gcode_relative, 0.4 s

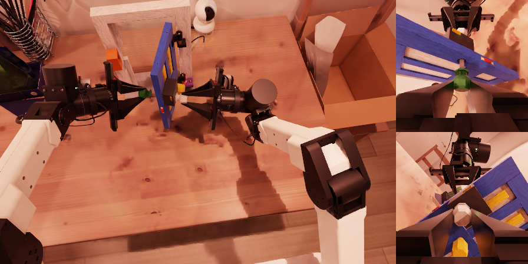R 490 -31 194, 15 98 11, 56 -18 81, 24. L 524 81 196, 31 -87 -40, -55 18 -82, 24. Camera 152 -4 752, 40 -7 -91, -16 -99 0

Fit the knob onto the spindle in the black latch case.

T1 G91 G1 X-1.1 Y1.6 Z-0.3 A-0.1 B0.0 C0.2 S0.0
T2 G91 G1 X-1.2 Y-4.7 Z0.4 A0.0 B0.0 C0.0 S0.0
